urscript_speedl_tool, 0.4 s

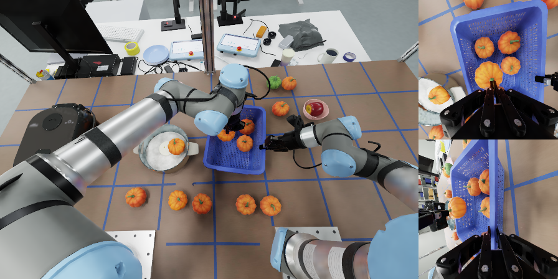R 206 701 287, -66 74 10, 74 67 -11, 14. L 49 641 343, 0 100 0, 95 0 -31, 4. Camera 806, -4 90 43, 100 5 0

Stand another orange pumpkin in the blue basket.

speedl(in_tool([0.000, 0.000, 0.000, 0.00, 0.00, 0.00]), a=5) # right
rq_move(255) # right
speedl(in_tool([0.000, 0.000, 0.053, 0.00, 0.00, 0.00]), a=5) # left
rq_move(254) # left
